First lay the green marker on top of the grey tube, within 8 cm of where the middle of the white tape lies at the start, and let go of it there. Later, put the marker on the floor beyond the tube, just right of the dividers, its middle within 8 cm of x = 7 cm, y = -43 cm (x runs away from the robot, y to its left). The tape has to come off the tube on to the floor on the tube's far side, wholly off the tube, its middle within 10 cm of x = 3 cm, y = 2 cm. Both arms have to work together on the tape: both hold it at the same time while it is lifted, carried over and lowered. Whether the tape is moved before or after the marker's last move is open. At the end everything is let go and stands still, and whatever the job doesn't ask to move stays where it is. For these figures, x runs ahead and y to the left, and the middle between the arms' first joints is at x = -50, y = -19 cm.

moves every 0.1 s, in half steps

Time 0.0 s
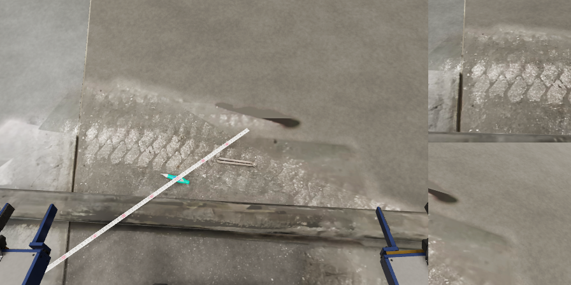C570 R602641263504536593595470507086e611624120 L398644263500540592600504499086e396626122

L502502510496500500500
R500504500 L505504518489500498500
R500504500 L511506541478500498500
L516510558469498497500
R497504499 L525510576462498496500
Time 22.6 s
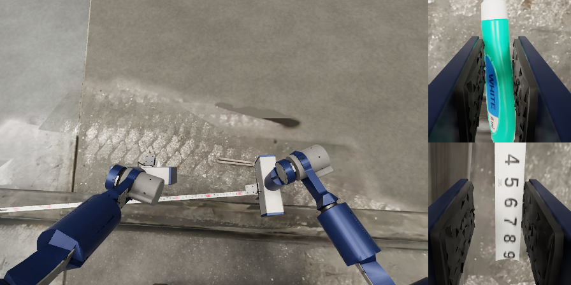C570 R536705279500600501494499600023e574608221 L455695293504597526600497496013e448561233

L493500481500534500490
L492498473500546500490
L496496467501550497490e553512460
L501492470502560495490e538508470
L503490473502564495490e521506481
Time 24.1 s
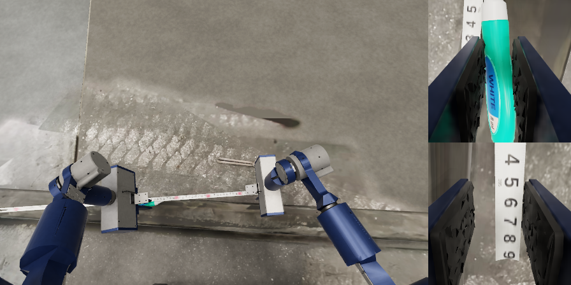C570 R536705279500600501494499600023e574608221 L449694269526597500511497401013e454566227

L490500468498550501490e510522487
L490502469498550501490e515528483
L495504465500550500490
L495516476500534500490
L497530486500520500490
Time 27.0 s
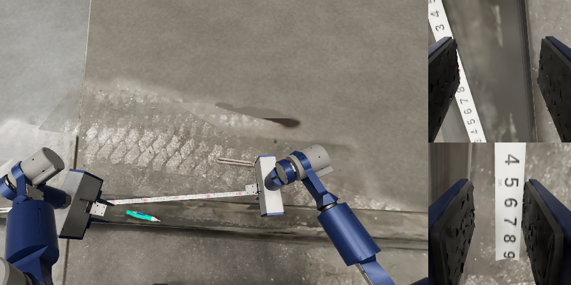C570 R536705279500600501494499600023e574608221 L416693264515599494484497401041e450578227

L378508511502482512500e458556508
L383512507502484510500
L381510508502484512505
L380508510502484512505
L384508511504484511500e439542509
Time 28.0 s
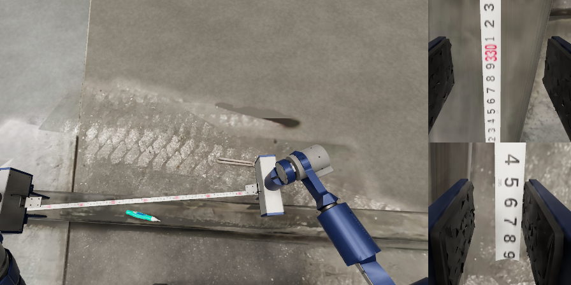C570 R536705279500600501494499600023e574608221 L370696268500600500507500400046e426594232

hold
hold
L498506501
L499512503
L500520504500500500493
L500526506500500500493
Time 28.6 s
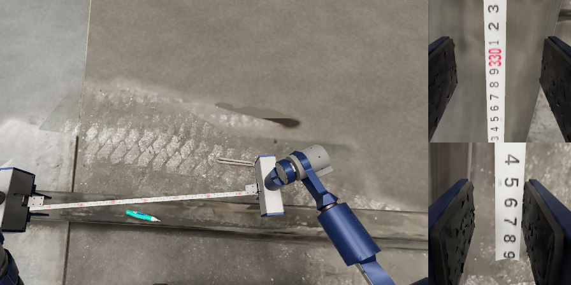C570 R536705279500600501494499600023e574608221 L370699269500600500507500400042e425595232

L500528504500500500493
L499528503500502500495
L498522501
L498518501
L500510500
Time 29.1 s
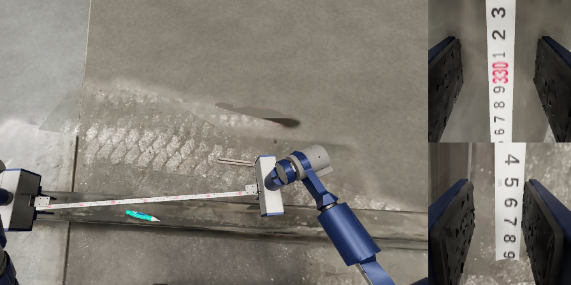C570 R536705279500600501494499600023e574608221 L369704269500600500506500400036e422598231

L498504501
R502500499500500500477 L498504501501498502463
R500500500500500500477 L498502501501498502464
R500500500500500500489 L502502499500498500486
R500500500500500500489 L502498499500498500488
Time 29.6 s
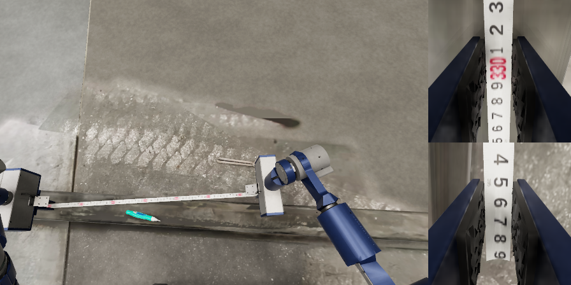C570 R536705279500600501494499600012e574608221 L369704270499600500506500400012e422598231

R500500500500500500489 L500500500500498500488
L500500500500498500488
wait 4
R500496500 L500496500
R500490500 L500490500
R502472499 L503472501
R502456499 L503456501
R520456503 L521456515502502499490
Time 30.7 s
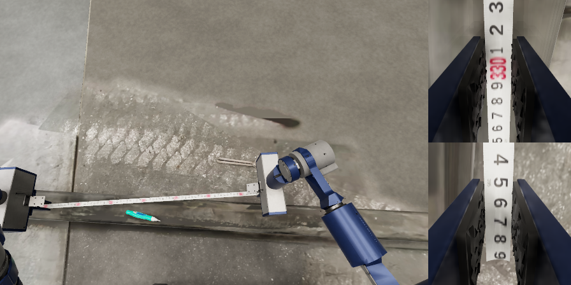C570 R536698279500600501494499600012e578610221 L370698269499600499506500400012e426595231

R537462507502504499490 L536460527504504499490
R564480510504506499490 L560478543504506500490
R579494510504508500490 L579492555504508500490
R586500512504510500490 L587498558506508500490e533504485
R586502512504508500490 L585500559506508500490e527506485
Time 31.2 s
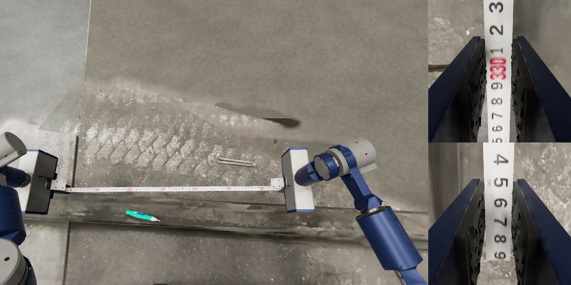C570 R552694282501600505499495600012e590614218 L385694281499600504501504400012e433592230

R582508511504508499490 L583506554504508499490
R577510511504506499490 L576508552504506500490
R552534508504504499490 L550532536
R532556505502504499490 L532554522502502499490
R513572499 L512570508
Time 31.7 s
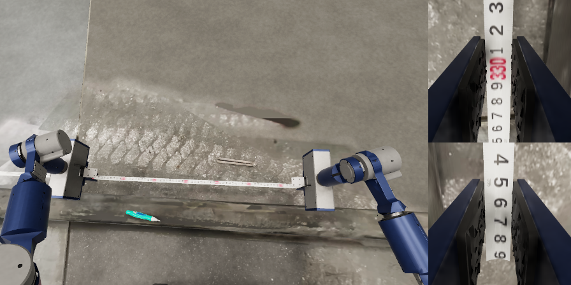C570 R569702285502600508504492600012e598617215 L402703292500600507496507400012e432594229

R504580499 L503580501
R497572499 L497574497
R497562499 L495564498
R497550499 L496552500
R497542499 L496542500
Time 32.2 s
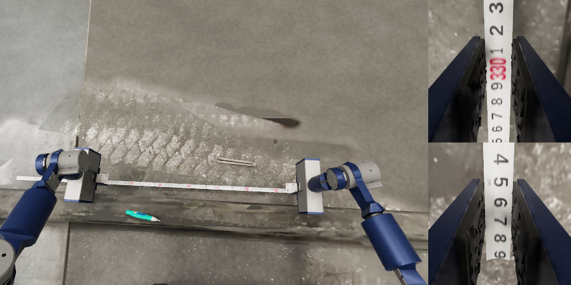C570 R569720284502600508505492600012e592616216 L402720292500600507495507400012e418600230

R498532501 L496530500e443500509
R498524501 L496524501e456496508
R498516501 L498516501
R497510499 L498510501
R498504501 L501504502
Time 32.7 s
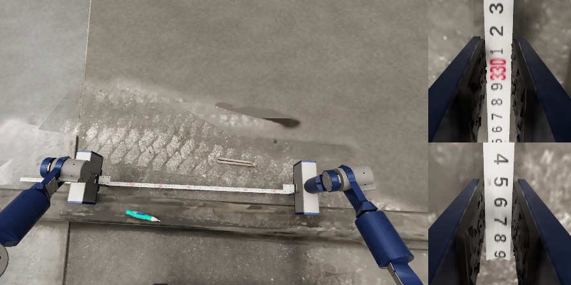C570 R568725284501600508505492600012e589615218 L402725292500600508495508400012e409600232

hold
hold
hold
hold
hold
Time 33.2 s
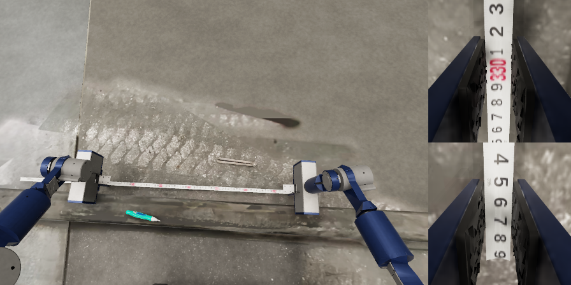C570 R568725284501600507505492600012e589614218 L402725292500600507495507400012e410601231

Le499494503
R500500500500498500514 L501500502500500500514
R500500500500498500511 L501500502500500500511
hold
hold
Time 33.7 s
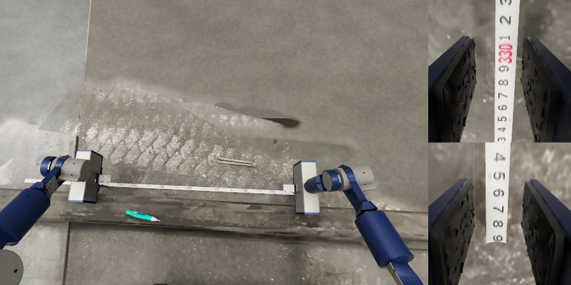C570 R569725284502600508503492600024e589614218 L402725292500600508497508400023e409601231

hold
hold
hold
hold
hold
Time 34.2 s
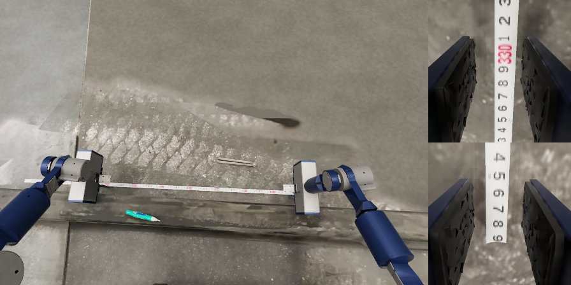C570 R569725284502600508503492600023e589614218 L402725292500600507497507400023e409601232

hold
hold
R500496500 L500498500
R500494500 L500494500
R500484500 L499486498
R502478499 L499474503
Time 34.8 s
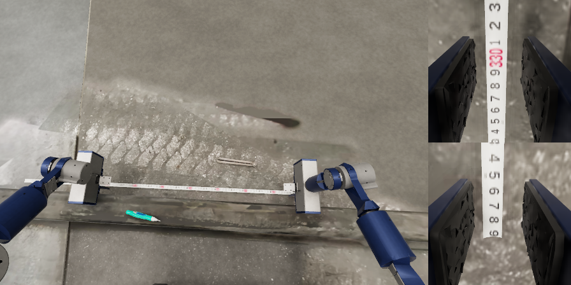C570 R568722284501600508504492600023e590615217 L402724291500600506496506400023e407595235

R501466497 L495456510
R499456498 L497450508
R500440500 L498432505
R502426499 L498418507
R492416497501502502500 L491402505
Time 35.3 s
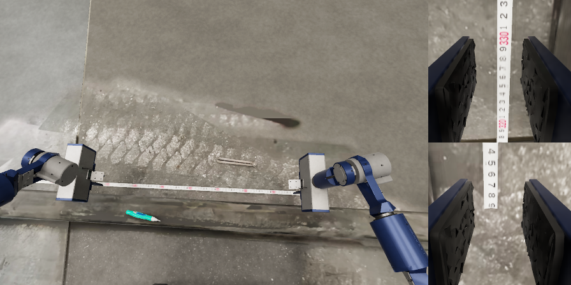C570 R568706284501600508504492600023e596617214 L402707291500600507496507400022e397574242

R483412494 L486392503
R488450496 L489434504
R460468492500504506500 L464440495507500502500e348500452
R425462484498510511500 L443422479
R395466478498512516500 L424414487
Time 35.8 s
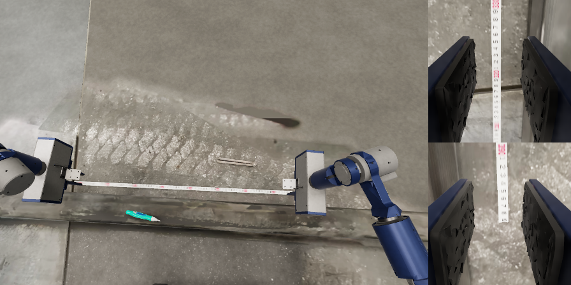C570 R556693281496600507510493599023e594618213 L393688288500600507496507400022e370565234

R383476475500512517500 L424428480
R378478472500512517500 L449454485
R378480472498512518500 L467472493
R376480473498512518500 L489486498e480514482
R378480472498512518500 L498494501e486522486
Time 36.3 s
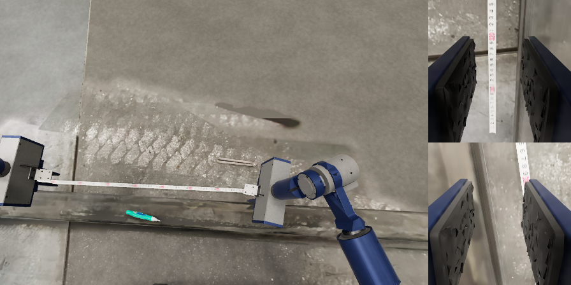C570 R524688274480598508523497597023e580620210 L384679285500600508497508400022e356564225

R382484473500512517500
R385488476502512516500
R392494475502510516506 L500498504
R396498476505508518506 L501498504e493528488
R399502477507508517507 Le490536485
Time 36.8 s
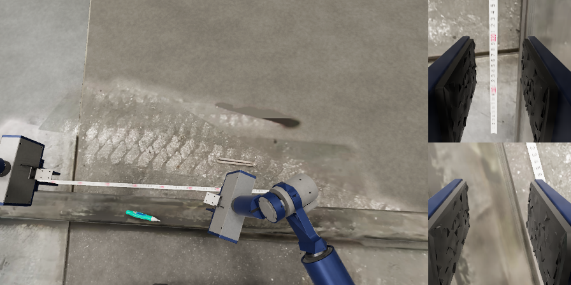C570 R495685269466593514533498594030e566622203 L384678285500600508497508400022e355568224

R400502479506508515505 L497502497
R401502476506506515507
R401500476507508517505 L499496503
R401502476507508517506 Le494536485
R399502477506508515505 Le494540485
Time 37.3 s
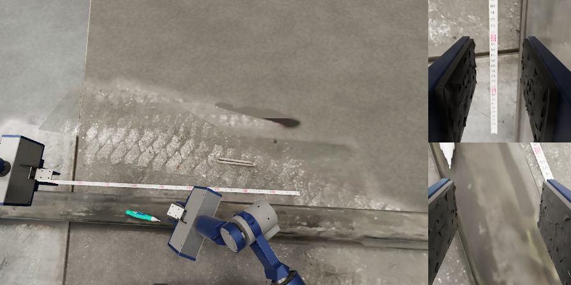C570 R469686263455586522541498591041e555622195 L385678285500600508496508400022e354572222

R406500479506506515506 L497504497
R413498480506506515505
R441500486502506510500 L499496503
R462500491500502506500 Le498532488
R481500496 Le498528490
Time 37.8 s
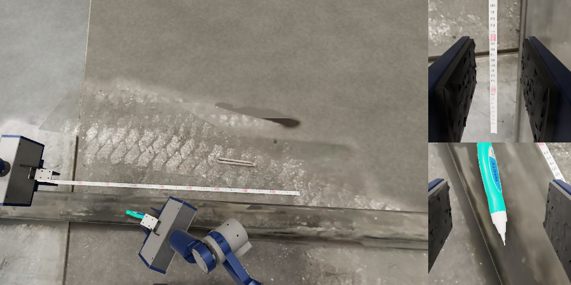C570 R453687259448581526544500590047e548619191 L385678285500600508496508400022e353575221

R495500498 L497504497
hold
hold
hold
hold
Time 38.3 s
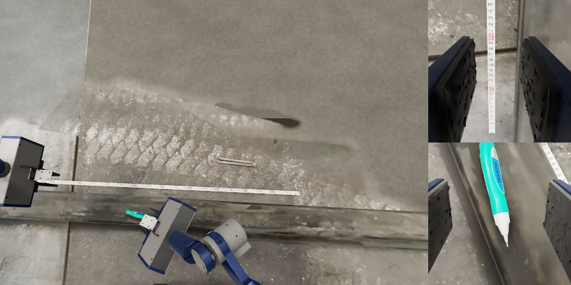C570 R453687259448581526544500590047e548619191 L384679285500600508497508400022e353577220

hold
hold
hold
R493510503503502501500
R488520507503504503500
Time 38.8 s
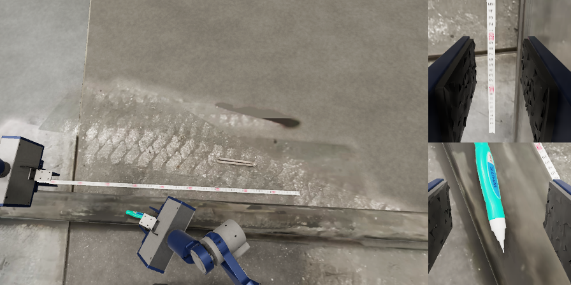C570 R452688260447580528545499589047e547618192 L384679285500600508497508400022e353577220

R478532511502506506496
R473540513503506507500
R476538509503504507495
R481538507502504506500
R491532504
